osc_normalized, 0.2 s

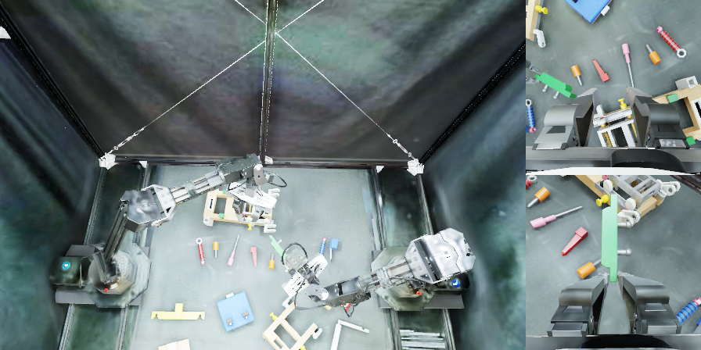R 39 -90 89, 61 41 -68, 64 -76 11, 8. L 142 50 170, -44 8 -89, 43 89 -13, 33. Camera -215 28 1236, 44 -2 -90, 1 -100 3

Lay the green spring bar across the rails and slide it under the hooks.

[0.032, 0.060, 0.034, -0.003, -0.103, 0.128, 1.00, -0.131, 0.059, 0.068, -0.033, 0.066, -0.130, -0.11]
